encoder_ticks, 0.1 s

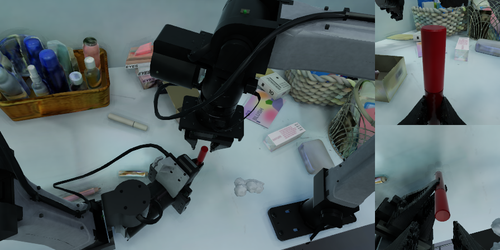R joints 60 93 85 -81 0 80, 141 -151 157, -1 0 -100, -36 -93 1, 32. L joints -82 135 62 70 -22 0, 140 -152 72, 50 -86 -7, -87 -50 -1, 13. Camera -86 -8 574, 53 -24 -81, -23 -96 13
2728,3110,3009,1126,2048,2963,32,1112,3581,2749,2842,1793,2050,13

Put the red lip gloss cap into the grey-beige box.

2730,3113,3012,1116,2054,2965,33,1111,3580,2751,2838,1792,2046,0
